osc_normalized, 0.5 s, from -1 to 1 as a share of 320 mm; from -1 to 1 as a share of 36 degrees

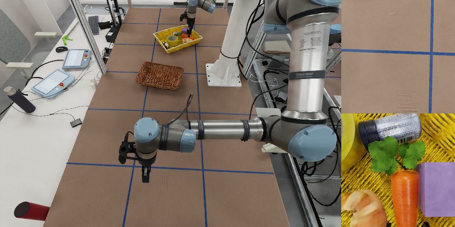R 254 -502 55, 0 -1 -100, -32 -95 0, 47. L 492 879 239, 9 8 -99, 3 -100 -8, 88. Camera 374 1117 1003, 3 -58 -82, -100 -4 -1

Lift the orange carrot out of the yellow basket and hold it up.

[-0.002, 0.000, -0.027, 0.000, 0.000, 0.000, -0.06, 0.000, 0.000, 0.000, 0.000, 0.000, 0.000, -1.00]
